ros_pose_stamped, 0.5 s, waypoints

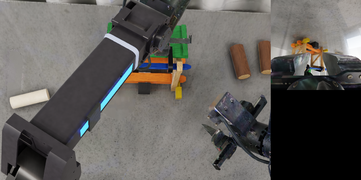R 358 -154 124, 45 57 -69, -78 62 1, 31. L 525 -16 153, 41 1 -91, 1 100 1, 14. Camera 163 2 834, 35 1 -94, 2 -100 0
right_pose: {position: {x: 0.3583, y: -0.1541, z: 0.1238}, orientation: {x: -0.397, y: 0.827, z: 0.175, w: 0.356}}
right_gripper: {position: 0.0311}
left_pose: {position: {x: 0.5247, y: -0.0163, z: 0.1535}, orientation: {x: 0.008, y: 0.978, z: 0.005, w: 0.210}}
left_gripper: {position: 0.0137}

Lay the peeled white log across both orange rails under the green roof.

right_pose: {position: {x: 0.3586, y: -0.1534, z: 0.1234}, orientation: {x: -0.397, y: 0.827, z: 0.176, w: 0.356}}
right_gripper: {position: 0.0316}
left_gripper: {position: 0.0315}
